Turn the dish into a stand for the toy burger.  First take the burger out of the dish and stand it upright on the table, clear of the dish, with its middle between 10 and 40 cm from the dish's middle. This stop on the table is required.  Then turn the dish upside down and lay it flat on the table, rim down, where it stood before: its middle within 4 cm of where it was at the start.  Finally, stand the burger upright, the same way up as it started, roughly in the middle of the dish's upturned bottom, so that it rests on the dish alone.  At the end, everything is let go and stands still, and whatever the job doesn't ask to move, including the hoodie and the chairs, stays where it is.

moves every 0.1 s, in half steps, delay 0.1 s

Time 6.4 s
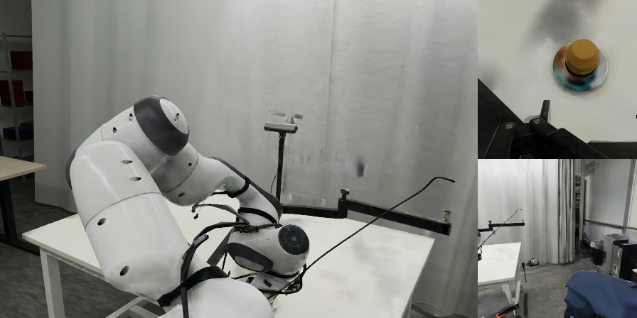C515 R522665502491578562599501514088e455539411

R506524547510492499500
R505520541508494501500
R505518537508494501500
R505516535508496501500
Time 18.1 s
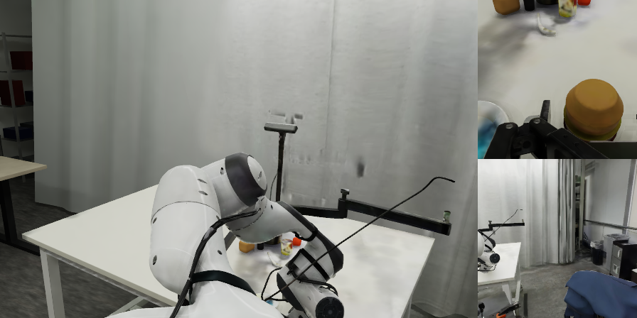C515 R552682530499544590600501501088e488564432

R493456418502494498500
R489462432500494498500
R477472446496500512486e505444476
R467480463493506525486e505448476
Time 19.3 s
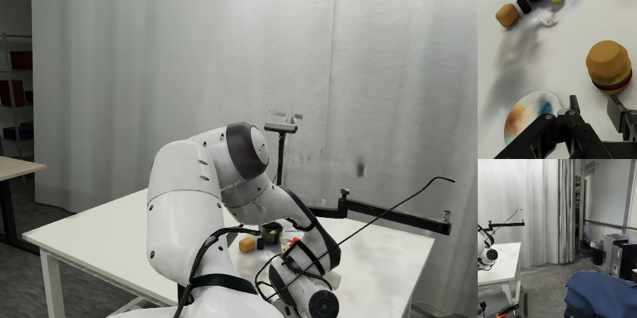C515 R542678514495553585588543479032e487547424

R464506483483520548494
R464504483483520550500e487488494
R466504483483520550500e487490494
R470504482483520550500
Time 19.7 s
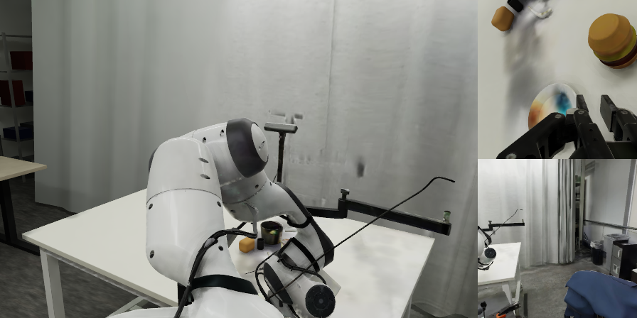C515 R536679512490557582571561466022e487545423

R468504482481518548500
R468504482481518548500
R478502487487512535500e484498500
R481502489488512531500e482500500
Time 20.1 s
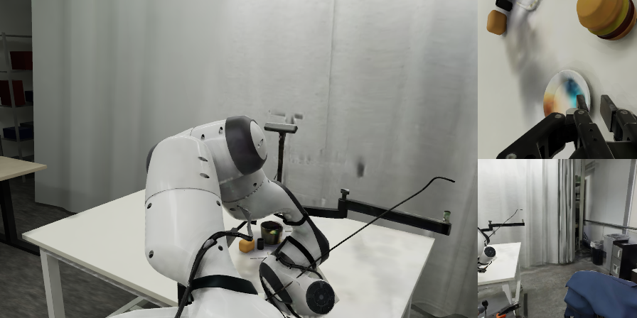C515 R530679510484560579551573454022e486543422

R484502488488512529500
R479502489490510531500
R487500492493506521500
R489498492493504521500e483506504
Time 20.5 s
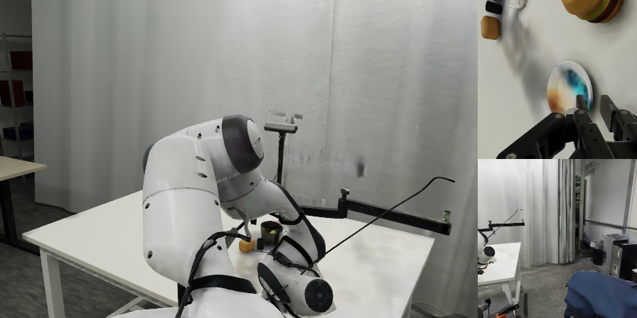C515 R527680509482561577536577447022e485543422

R487498492495504522500e483506504
R483500492493506525500
R483504492493506525500
R489504494494502517500
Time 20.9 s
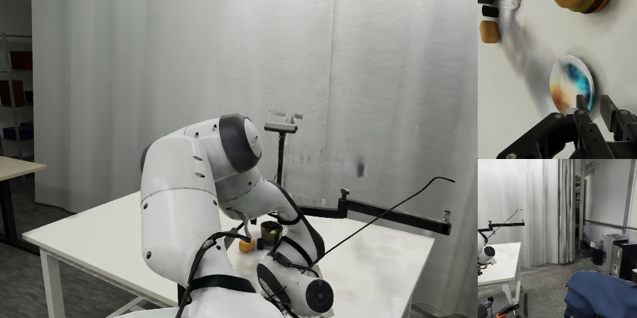C515 R525680508479561576524579443022e484543422

R495502495497500510500
R498500498497496506500
hold
hold
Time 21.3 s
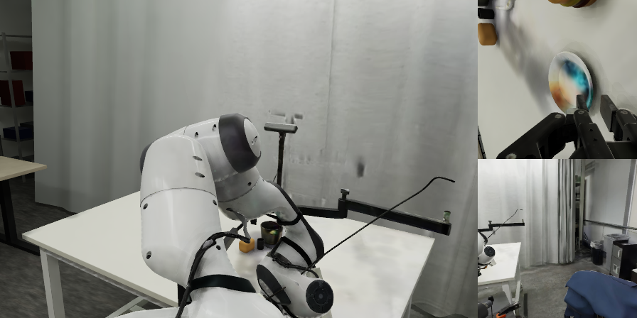C515 R524680507477562575519579441022e484543422

hold
hold
R504500501
hold
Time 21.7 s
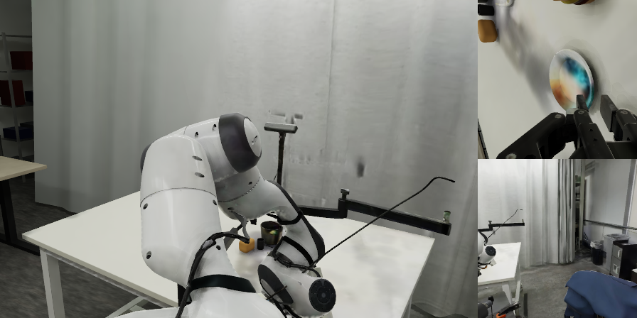C515 R524680507475561575519579442022e484543422

R500504502
R500506502
R500506500
R502506500
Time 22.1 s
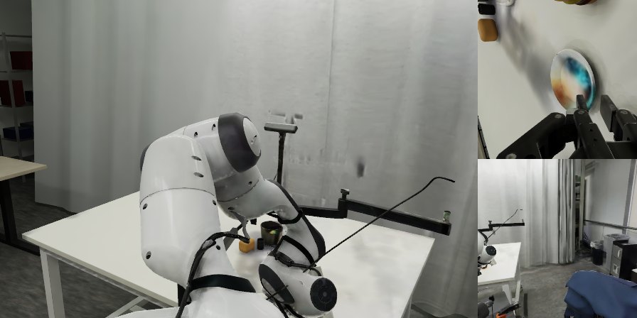C515 R524679507475561575519579442022e484543422

R502506500
R502506500
R502504502
R502502502
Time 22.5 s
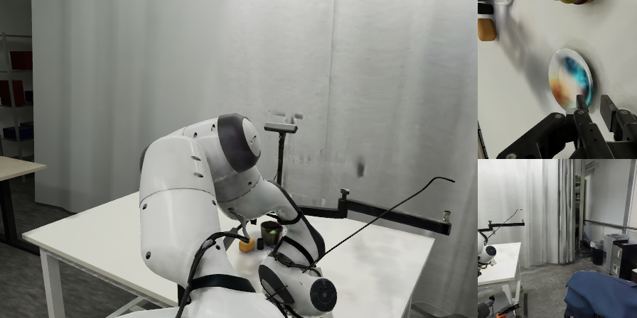C515 R524680507475562574519579441022e484543422

R501500504
R501500504
R501500504
hold
hold
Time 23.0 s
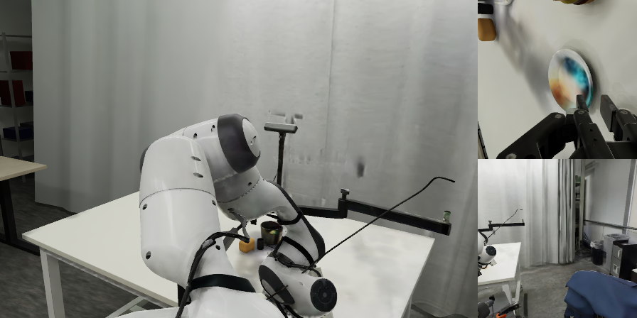C515 R524680507475562575519579441022e484543422

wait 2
R499510506
R496520514
R496526518
R493528521e479536519
R491526525e475534519
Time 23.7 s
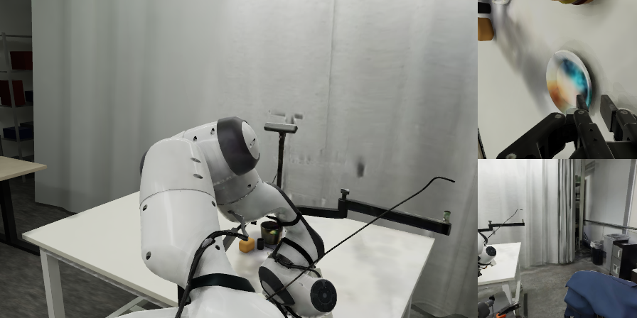C515 R524682508474562574520578441022e483545423

R493520525
R495514520
R499506520
R501504520
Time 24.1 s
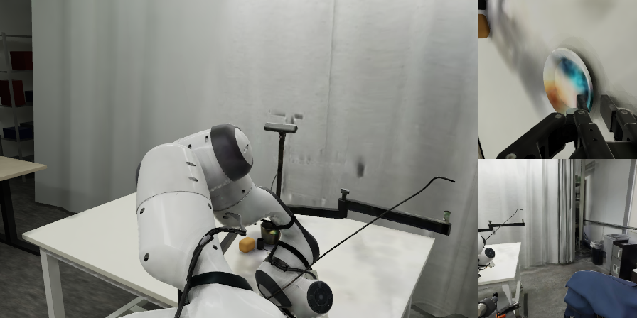C515 R522685511473562574520578441022e481549425

R504504517
R502506518e481516507
R500506518e479518507
R500506514
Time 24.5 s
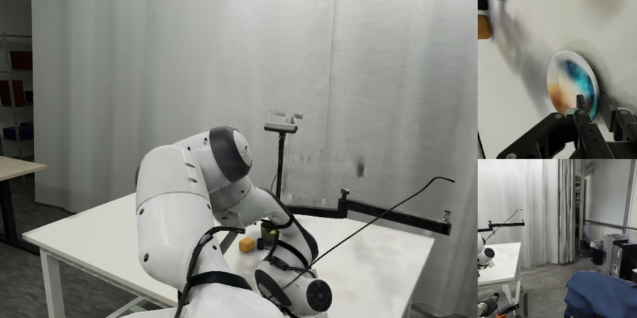C515 R522685513473562574520579441022e480550426

R498506512
R501508508
R503508506
R503508505
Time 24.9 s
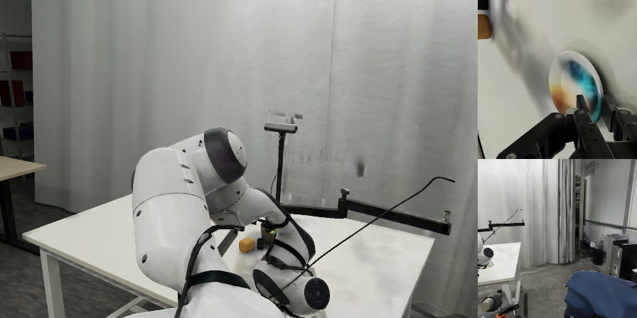C515 R521685515473562574520578441022e478551426

R504508503
R504508503
R504508501
R504508501
R502508498
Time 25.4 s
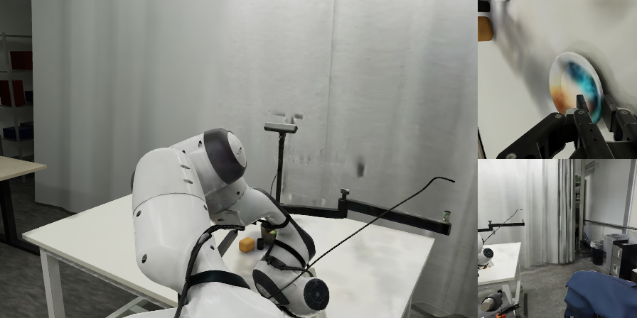C515 R521685515474561575519579442022e478552426

R502508498
R502508498
R502508498500502498478
R502508498500500498478
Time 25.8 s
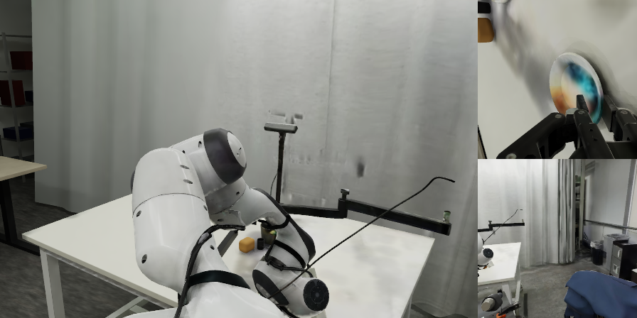C515 R521685515474561575519579442020e478552426

R502506498500500498482
R500498502500500498491
R500494502
R500494500
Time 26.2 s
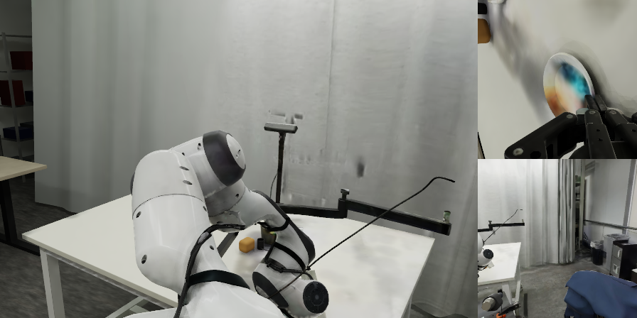C515 R521687515475562575519579441004e477553427

R500494500
R500494500
R500494500
R500494500
R500494498
R500480500504500501496
R500466502508500503496
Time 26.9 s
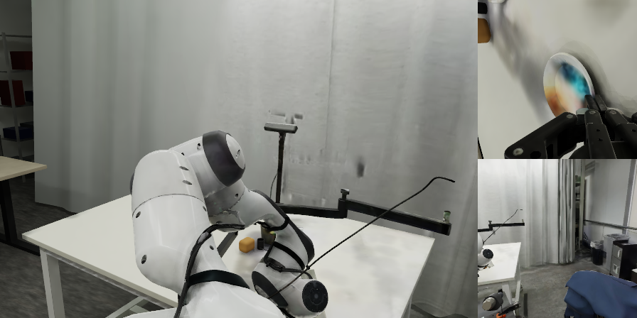C515 R521687515475562575519579441004e477553427

R497450508517502506496
R494434511525506509496
R490424513535508513496
R488418515540508516496
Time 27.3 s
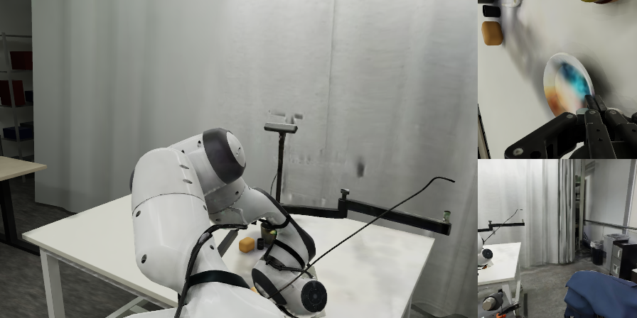C515 R522683517476558578519581445004e477552426

R488414515544508516496
R488414516544508516496e518474486
R493434509533506512496e515478490
R494454501521504509496
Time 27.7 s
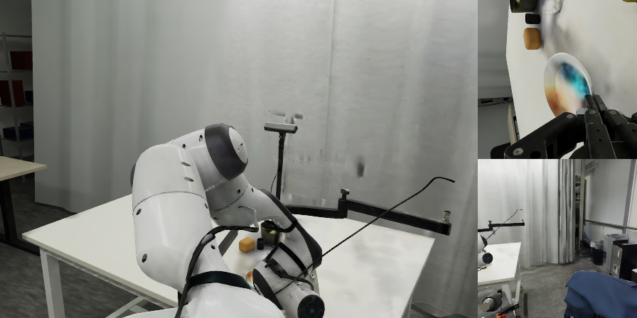C515 R520673521477542588512591460004e478549425

R495470495513502506496
R495476495509500505496
R495478493507500505496
R495480493507498505496
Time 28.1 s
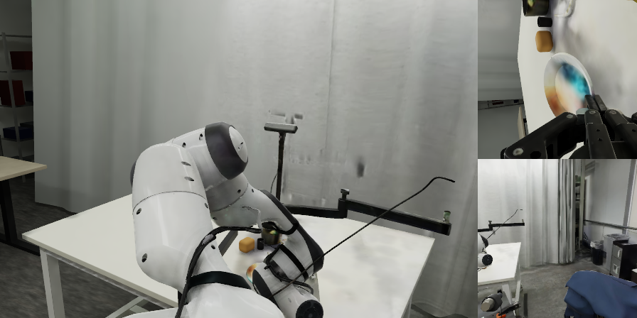C515 R520670522478536591510593466004e478548425

R497482494505500505496
R499488494
R501494496
hold
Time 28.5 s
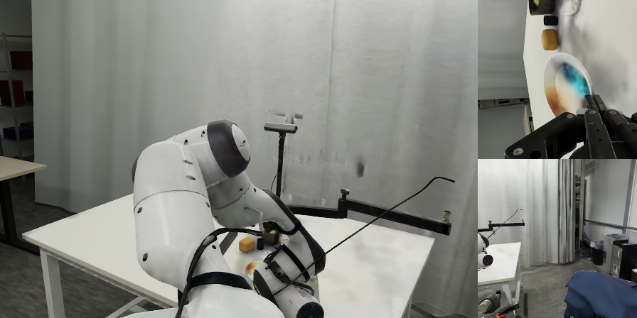C515 R519668521478533592508594468004e479547424

hold
hold
R498504502
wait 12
R500504502510484459496
R500504502519470418496
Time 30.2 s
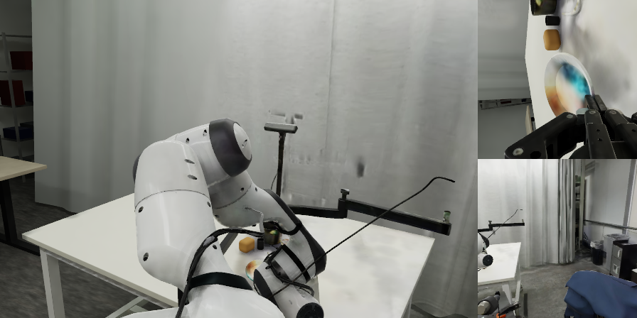C515 R519667521478532592510595469004e479546424

R500504500527460389496
R496504501531456375496
R496504501534454371496e434540509
R498504500536454370496e436540508
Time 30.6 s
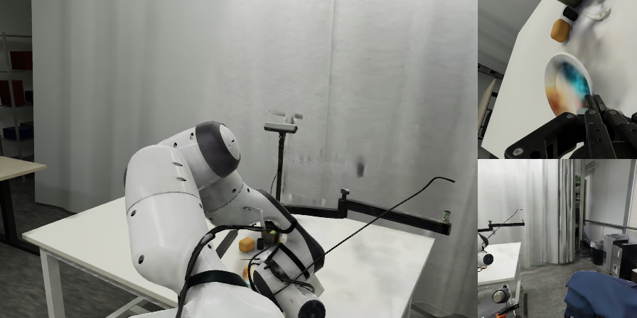C515 R520667522477533591562578487004e474549424

R500502498536456372496
R506498499535458374496
R505498497535458378496e443540502
R501498496535458380496e447538501
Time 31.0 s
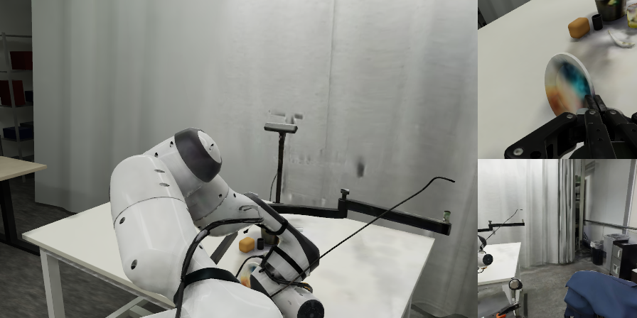C515 R519668522476534591594531513004e467553425

R503496496534460382496
R506494497534462384496
R505494495533462387496e458534498
R501496496531462389496e462530497
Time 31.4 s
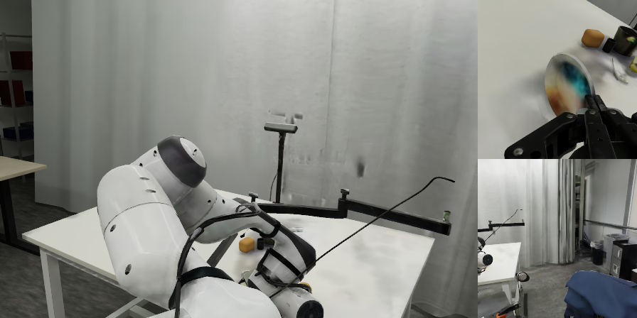C515 R519668522477534591585461536004e461559425

R501494496530464395496
R506488497530466399496
R505490497529468405496e468526496
R501492496527468407496e472524496
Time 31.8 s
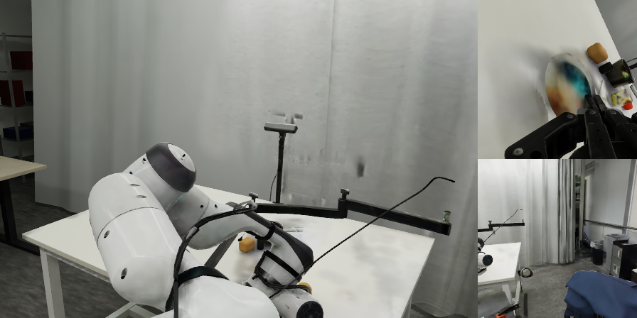C515 R519669522476534591544420541004e457563425

R503492496525472419496
R506488497524476427496
R506494497517484450496e500502500
R503504496512492471496e516492504
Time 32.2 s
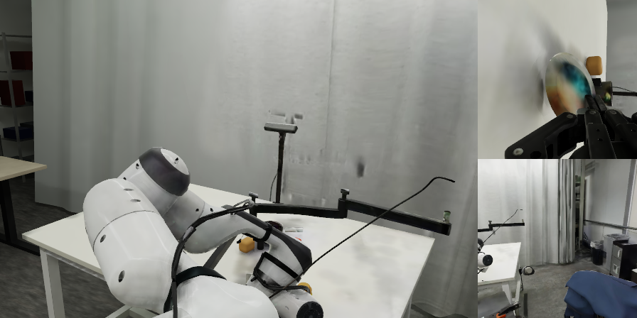C515 R519669522476534591502406535004e454565425

R503506496508498487496
R504508499507500495496
R506510499e553466509
R506510499e561458508
